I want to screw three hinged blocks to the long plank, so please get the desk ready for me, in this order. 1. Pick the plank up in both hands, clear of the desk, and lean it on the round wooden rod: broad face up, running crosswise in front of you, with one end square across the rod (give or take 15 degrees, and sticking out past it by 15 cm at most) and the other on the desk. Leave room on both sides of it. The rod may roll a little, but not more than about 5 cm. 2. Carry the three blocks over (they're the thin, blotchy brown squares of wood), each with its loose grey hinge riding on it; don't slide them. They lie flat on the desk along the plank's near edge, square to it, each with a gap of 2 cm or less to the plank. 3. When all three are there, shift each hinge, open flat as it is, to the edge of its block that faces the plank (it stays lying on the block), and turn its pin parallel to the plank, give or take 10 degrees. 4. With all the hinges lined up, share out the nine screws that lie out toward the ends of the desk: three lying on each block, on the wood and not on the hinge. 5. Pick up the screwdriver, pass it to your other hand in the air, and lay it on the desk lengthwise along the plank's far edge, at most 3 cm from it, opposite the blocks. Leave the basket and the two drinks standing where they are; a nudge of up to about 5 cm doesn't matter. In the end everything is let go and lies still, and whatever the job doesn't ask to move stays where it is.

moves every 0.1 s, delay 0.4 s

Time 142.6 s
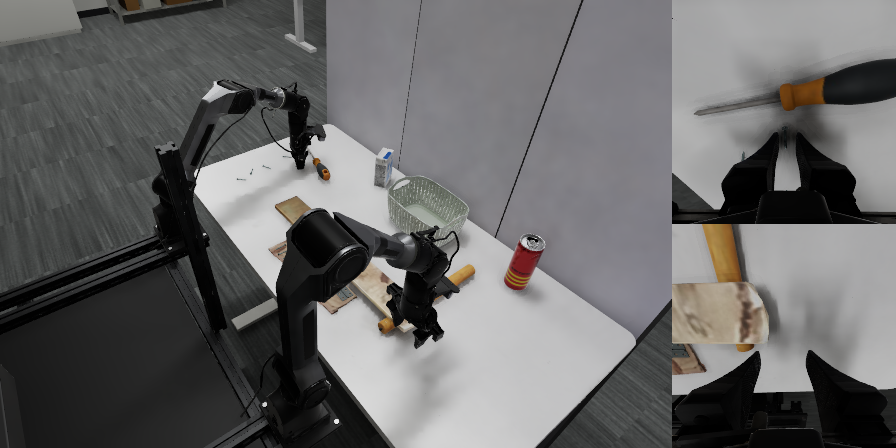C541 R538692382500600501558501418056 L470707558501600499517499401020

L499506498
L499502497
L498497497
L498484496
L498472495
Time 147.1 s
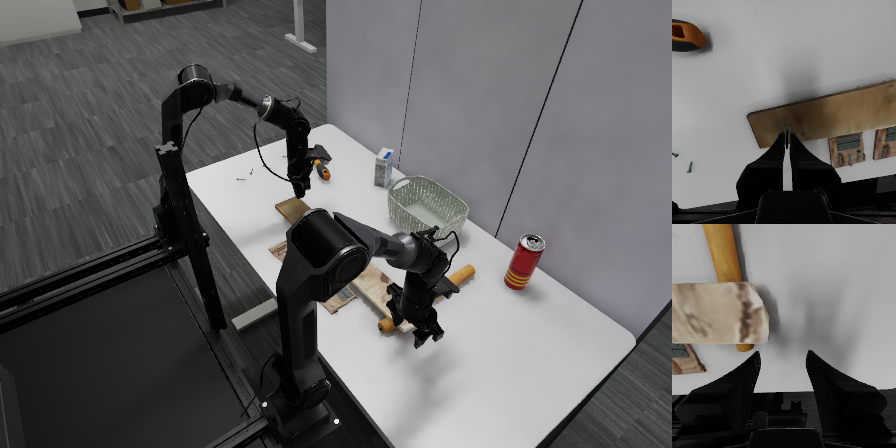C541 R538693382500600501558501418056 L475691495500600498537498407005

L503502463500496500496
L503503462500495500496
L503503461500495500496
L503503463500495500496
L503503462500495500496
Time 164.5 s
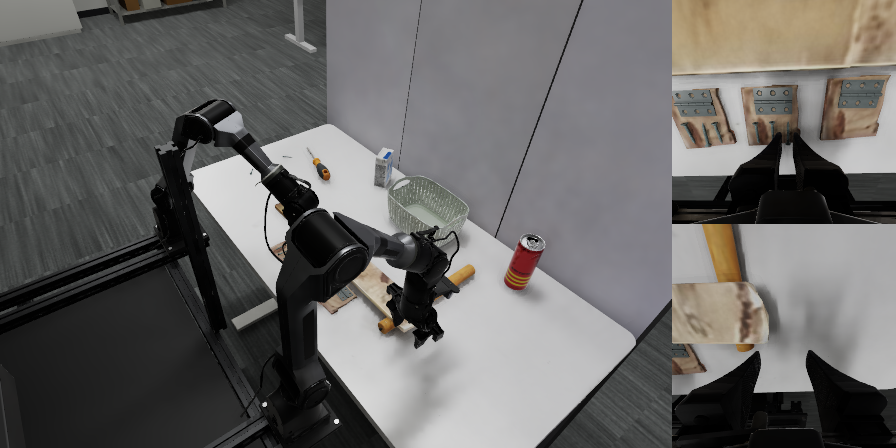C541 R538693382500600501557501418056 L481702432501600499556499417013

L498498500
hold
hold
hold
L500500500
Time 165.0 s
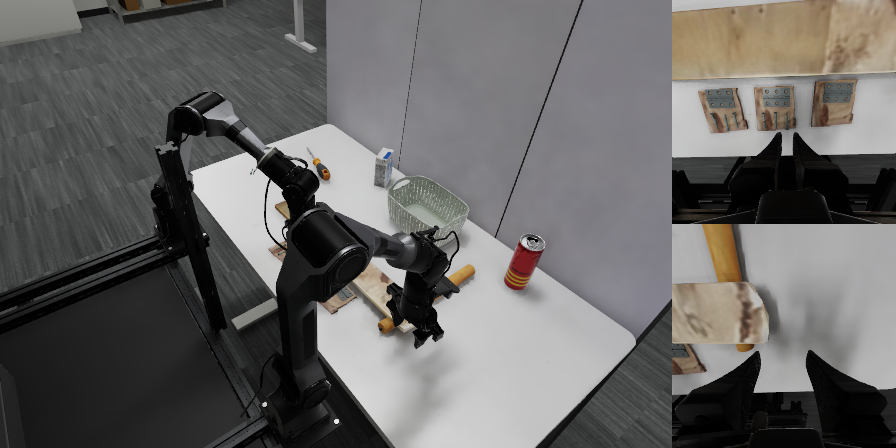C541 R538693382500600501557501418056 L482692432501600499556499417013

L501500503
L503501507500502500500
L506501513500503500500
L509502519500504500500
L511502525500505500500
L512502529500506500500
L513503533500507500500
L513503537500508500500
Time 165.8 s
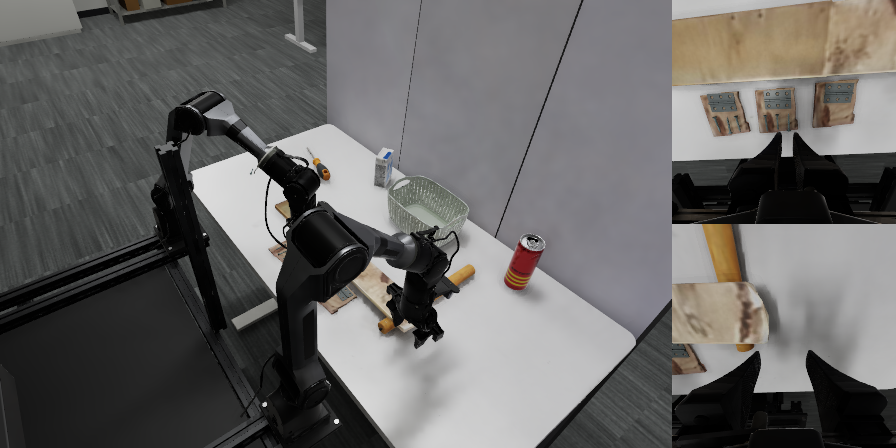C541 R538693382500600501557501418056 L483692434501600499553499415013

L513503541500509500500
L512504544500510500500
L511504548500511500500
L510504551500512500500
L508504554500512500500
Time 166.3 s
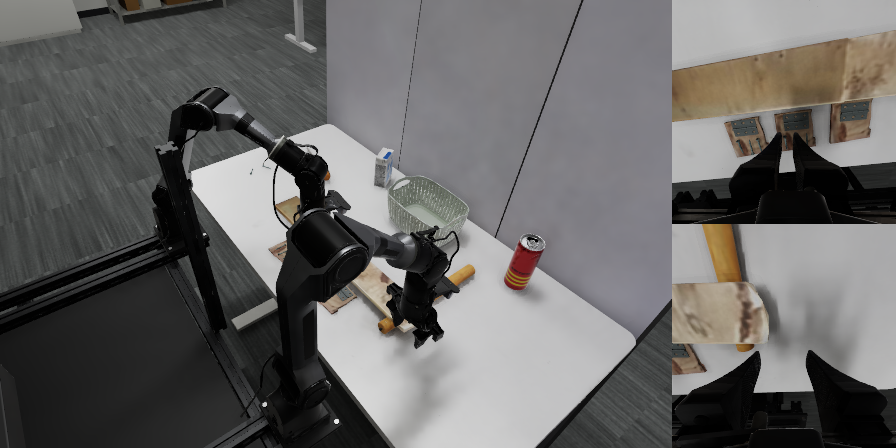C541 R538693382500600501557501418056 L487692447501600499545499411013

L506505556500513500500
L502506558500513500500
L499507560500514500500
L496507561500514500500
L492507562500514500500
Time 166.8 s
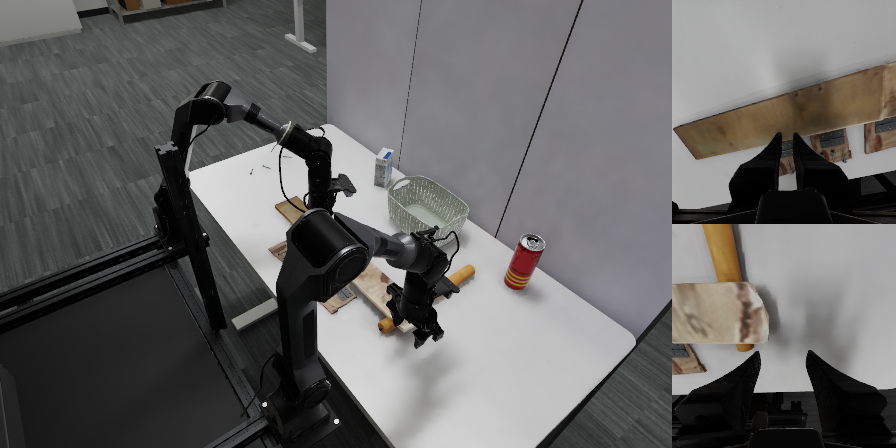C541 R538693382500600501557501418056 L491693468501600499530499405013

L489507562500514500500
L485507562500514501500
L482506561500515500500
L479506560500515500500
L476506558500514500500
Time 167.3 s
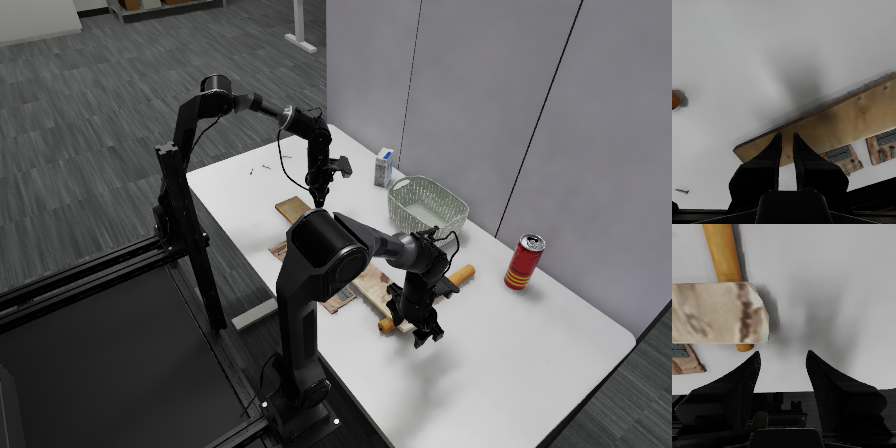C541 R538693382500600501557501418056 L488693493500600499511499401013

L473506556500514500500
L470506553500514500500
L468506550500513500500
L467505547500513500500
L466505544500512500500
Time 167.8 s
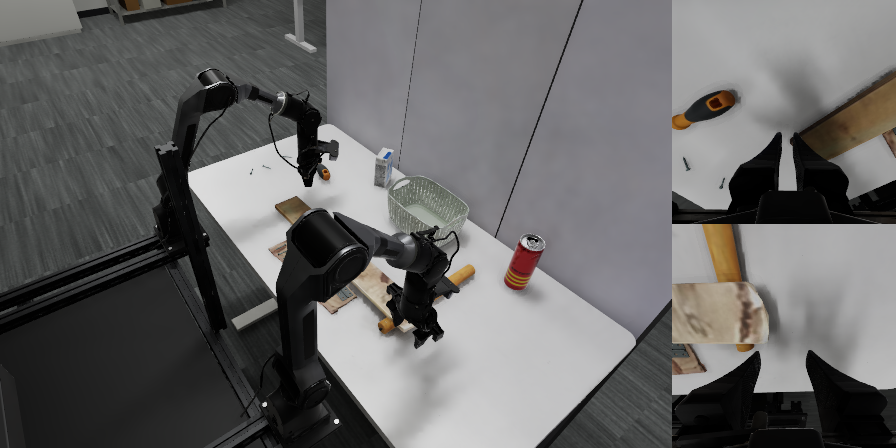C541 R538693382500600501557501418056 L479694517500600499491499400013

L466505541500512500500
L466505537500511500500
L466505533500511500500
L468505530500510500500
L470505527500509500500
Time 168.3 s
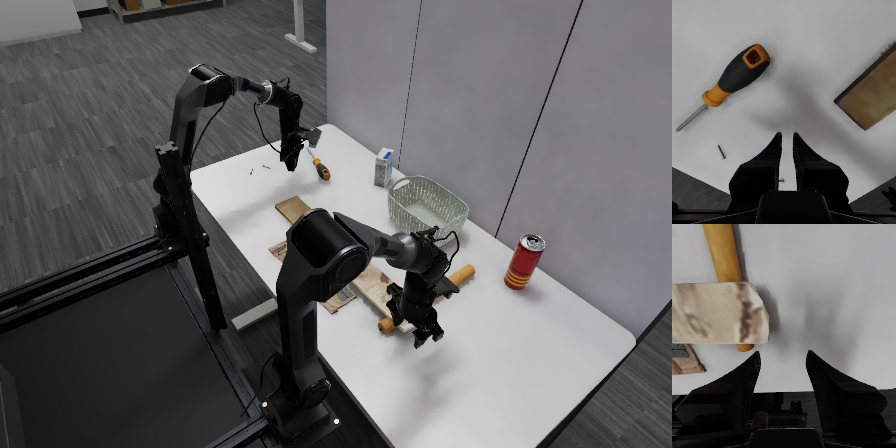C541 R538693382500600501557501418056 L465694537500600499473499404013

L472505523500507499500
L475505520500506499500
L478505517500505499500
L483505513500505500500
L487506510500503500500
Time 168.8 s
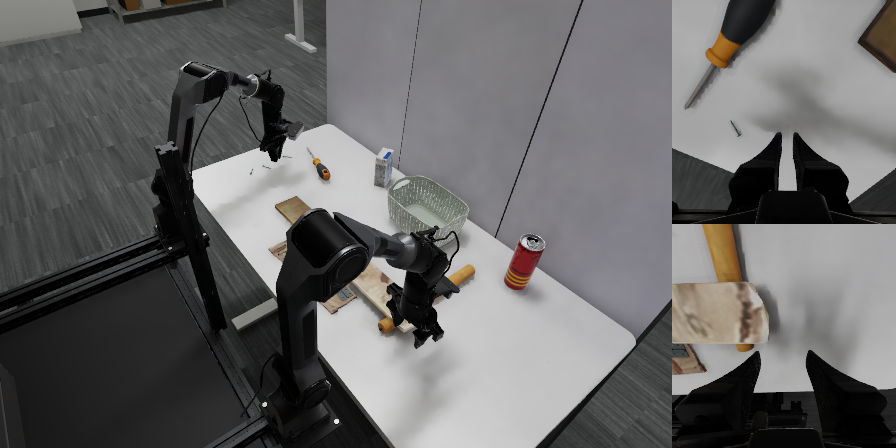C541 R538693382500600501557501418056 L451694549499600499459499409013

L492506507
L496506505
L498506504
L499505503
L499505503
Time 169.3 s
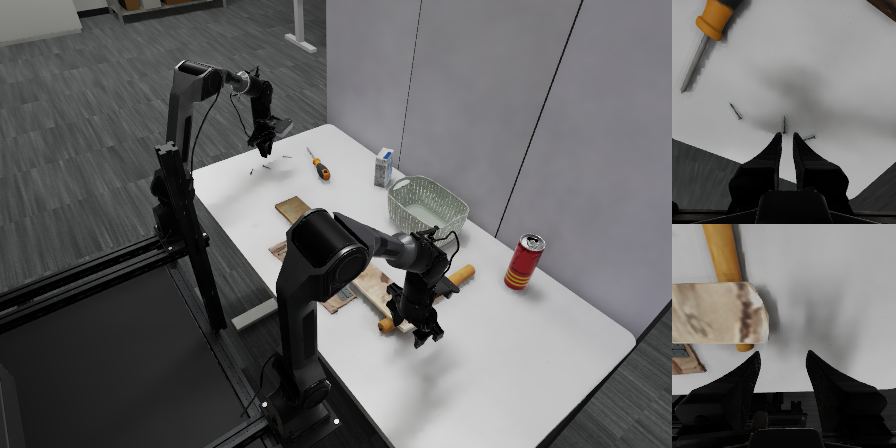C541 R538693382500600501557501418056 L444694554500600499453499412013

L499505503
L499504503
L500502502
hold
hold
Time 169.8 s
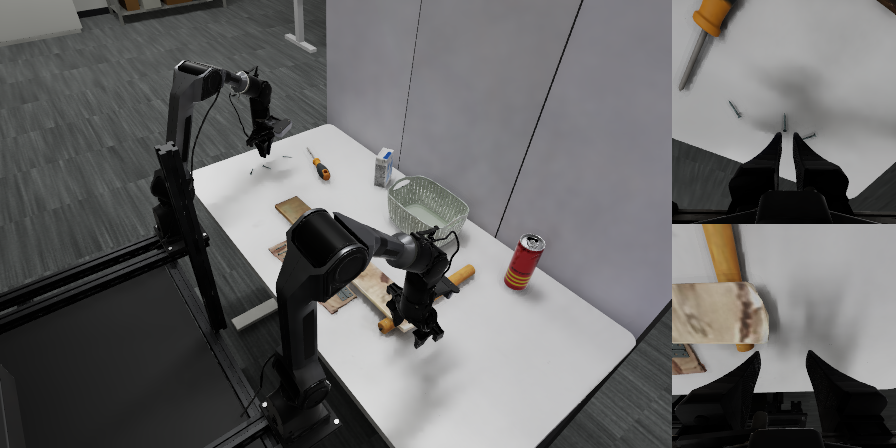C541 R538693382500600501557501418056 L443695555500600499452499412013

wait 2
L500509500500500500508
L500517500500499500508
L500526499499498500505
L499531496
L498529495
L498523495
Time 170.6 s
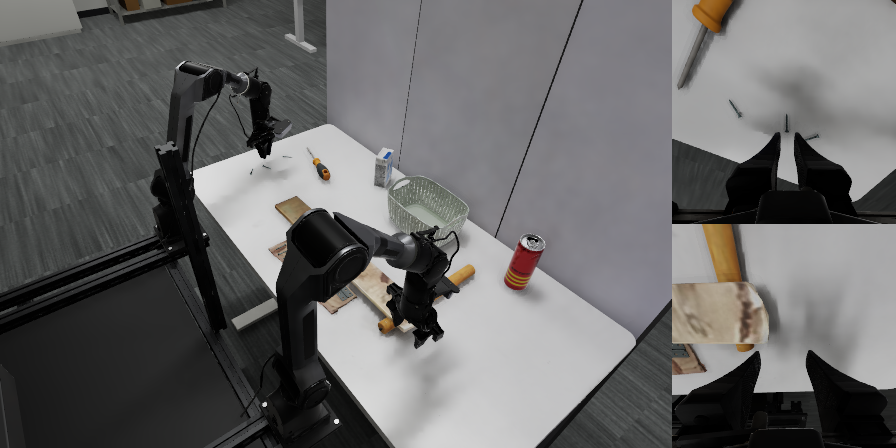C541 R538693382500600501557501418056 L443696556500600500453500412018

L498518495
L498516494
L498510494
L498506494
L498506494499499501479
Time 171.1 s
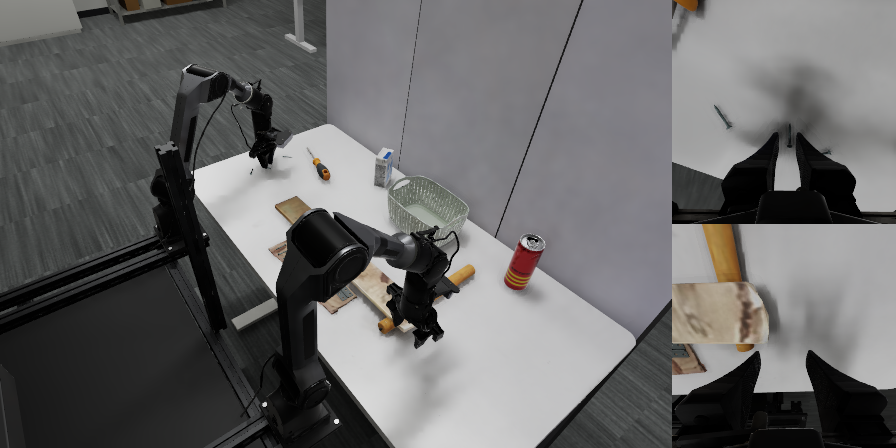C541 R538693382500600501557501418056 L443706556501600499454500411020

L498506494499499501479
L498505493499499501492
L498505494
L498500493
L498496493
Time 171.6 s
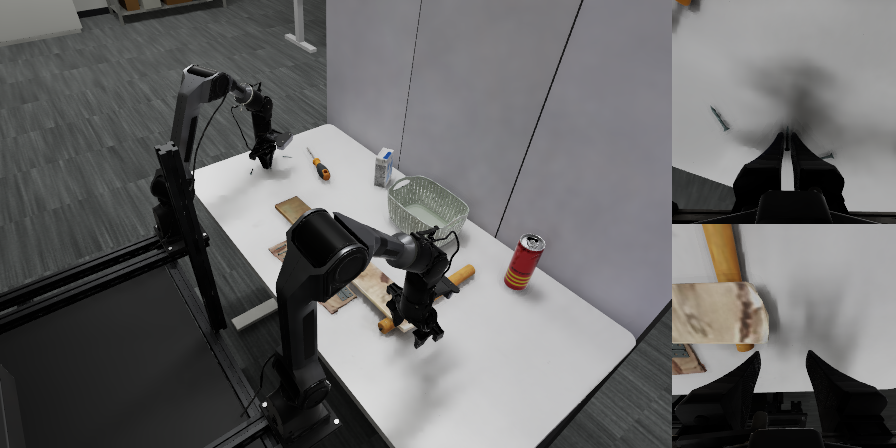C541 R538693382500600501557501418056 L443707556501600500454500411008

L498483492
L499471491
L499462491
L500458492
L500470495
L500483495
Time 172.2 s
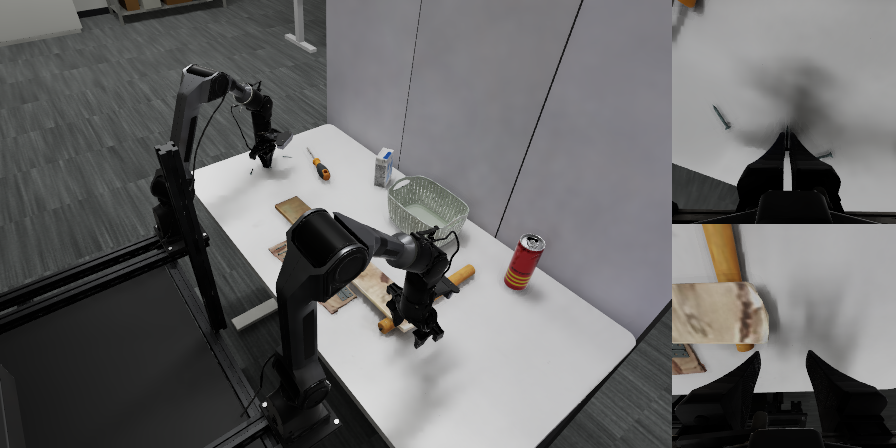C541 R538693382500600501557501418056 L443705556501600500455500411004

L500492496
L500495496
L500495496
L500495496
L499496497
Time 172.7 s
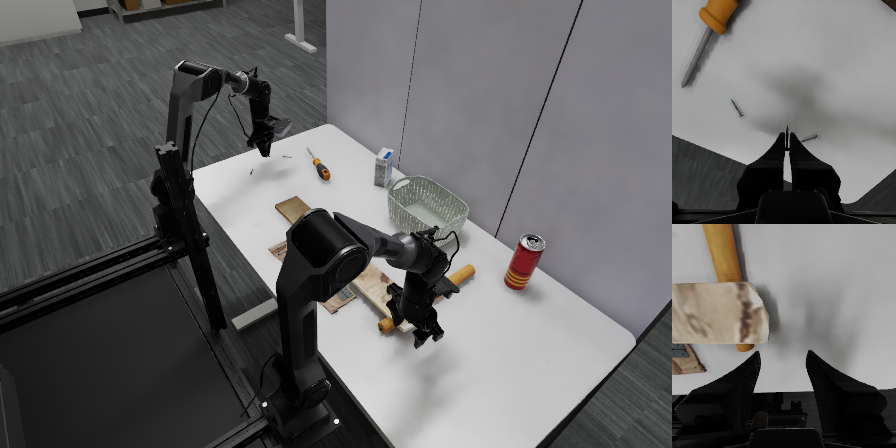C541 R538693382500600501557501418056 L443695555501600500455500411004

L499497498
hold
hold
hold
hold
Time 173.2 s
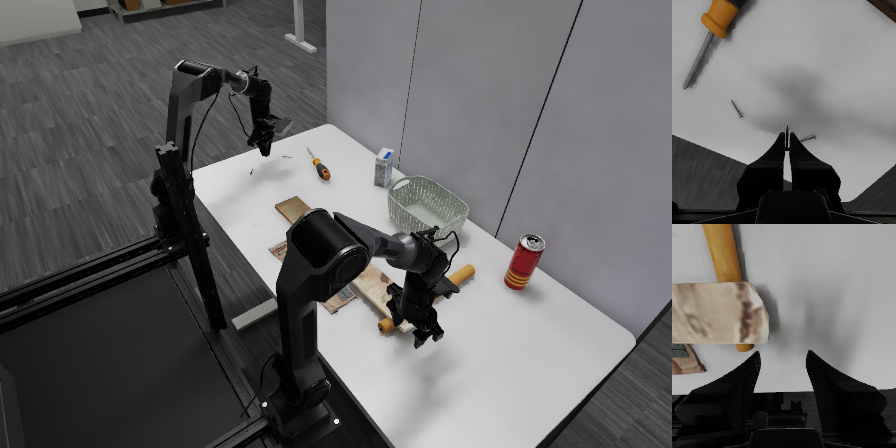C541 R538693382500600501557501418056 L444694554501600499455500410004

L502501492500498500497
L505501485499496500497
L510502472499494500497
L513503465500492499497
L513503467501492499497
L514502467501491499497
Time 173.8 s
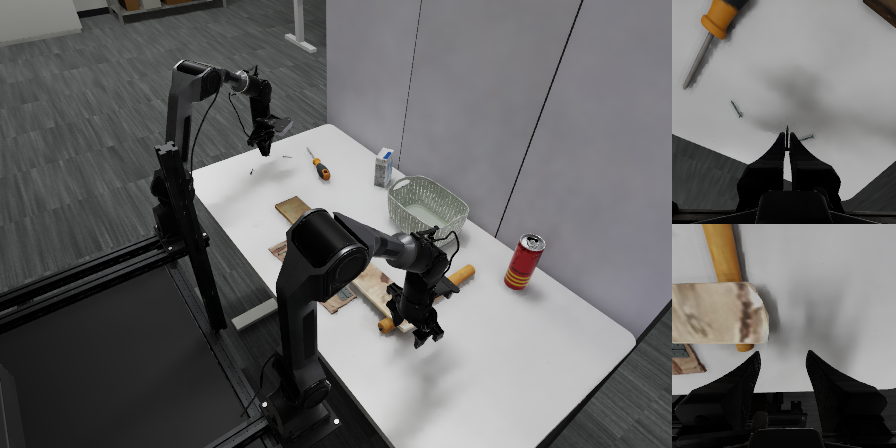C541 R538693382500600501557501418056 L444693553500600499456499410004

L515502466501490499497
L514502467501491499497
L514503466501491499497
L515503465501490499497
L514502467500491499497
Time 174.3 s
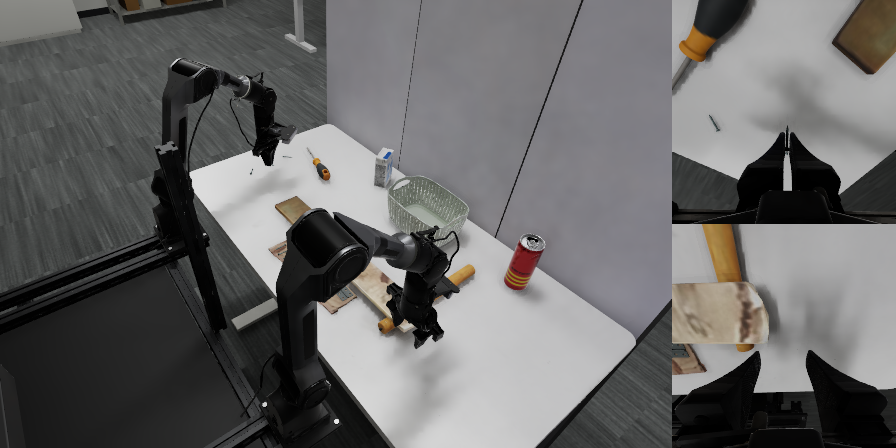C541 R538693382500600501557501418056 L449693538500600497466498406004

L514502466500491499497
L515502464500490499497
L514502466501491499497
L515502465501490499497
L515502464501490498497
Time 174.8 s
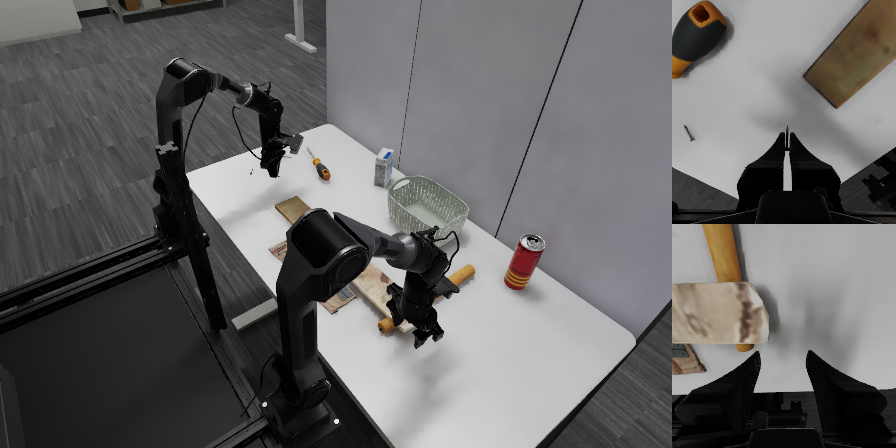C541 R538693382500600501557501418056 L454693523499600498477497403004

L514502467500491498497
L514502465500491499497
L515502464500490499497
L514502466500490499497
L514502465500490499497
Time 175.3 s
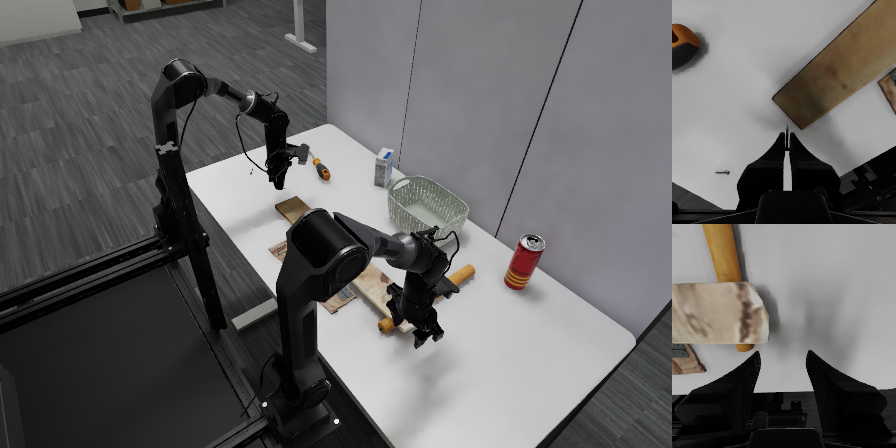C541 R538693382500600501557501418056 L460693508500600498489498401004

L515502463500490499497
L514502466500491499497
L515502465500491499497
L516502464500490499497
L517502466500491499497
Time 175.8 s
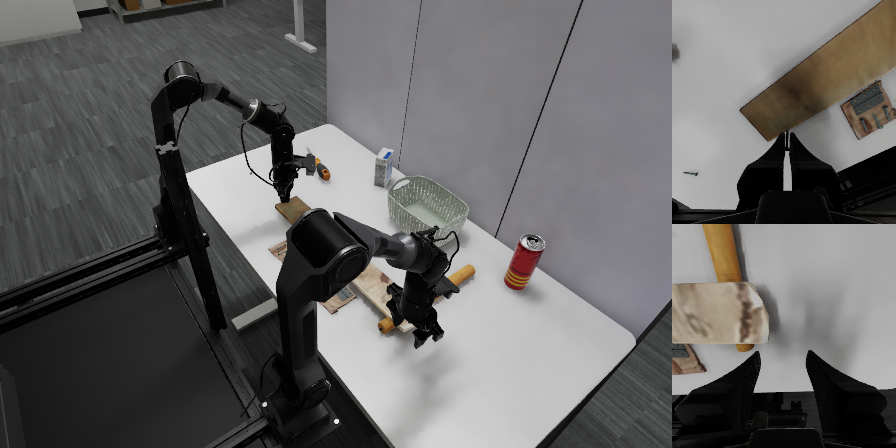C541 R538693382500600501557501418056 L465693493499600498502498400004

L518503465500491499497
L518503463500490499497
L517503466500491499497
L516503465500491500497
L517503463499490500497
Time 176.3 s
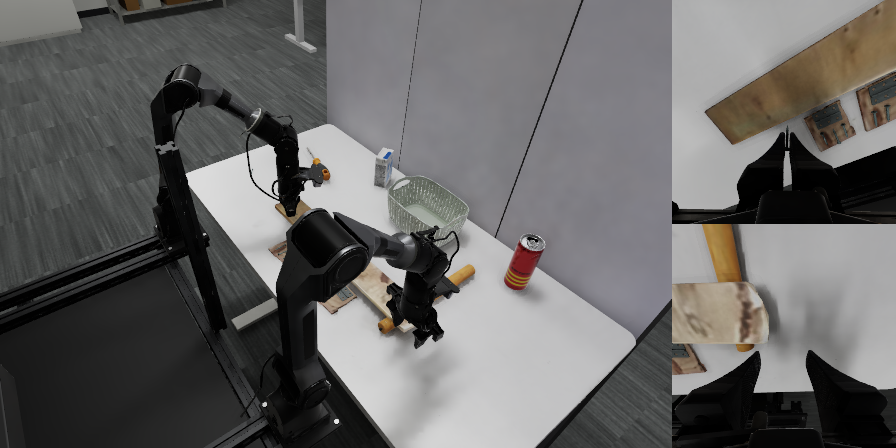C541 R538693382500600501557501418056 L471693478501600498514498401004

L515503465499491501497
L515503464500491501497
L515503462500490501497
L514503465500491501497
L514503464500491501497
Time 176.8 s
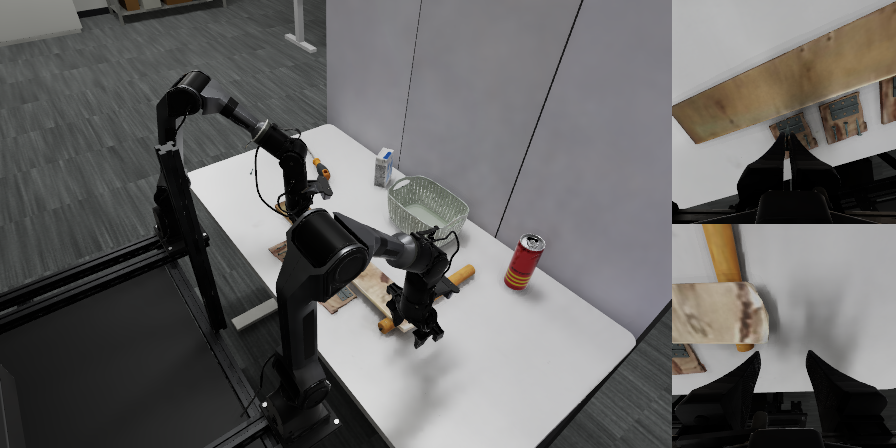C541 R538693382500600501557501418056 L477693462502600499526498403004

L515503463500491501497
L514503465500491500497
L515503464500491500497
L515503463500490501497
L514503465500491501497
